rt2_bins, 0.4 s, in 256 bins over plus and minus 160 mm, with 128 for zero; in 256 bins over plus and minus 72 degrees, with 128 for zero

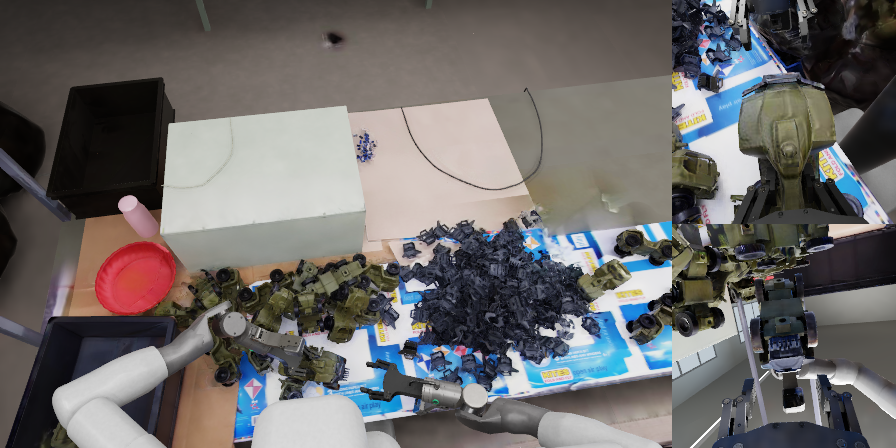R 235 -106 220, 31 92 -22, -93 34 12, 58. L 281 36 184, -31 -73 -60, -93 35 6, 25. Camera 45 -25 1352, 49 -3 -87, -8 -100 -1

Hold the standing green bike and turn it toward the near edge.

0 134 109 122 124 171 112 52 124 100 122 144 114 100 255
